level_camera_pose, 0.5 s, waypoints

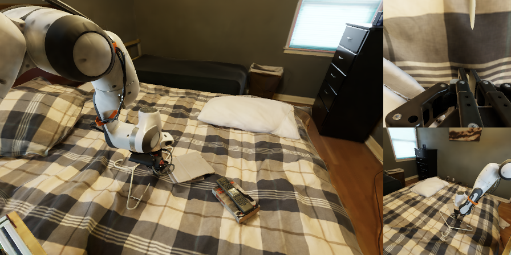R -151 679 633, 0 100 0, -95 0 31, 10. Camera 695, 2 55 84, 100 -3 0
R462670408500600500405500531010

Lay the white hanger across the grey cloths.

R462648408500600500405500532000
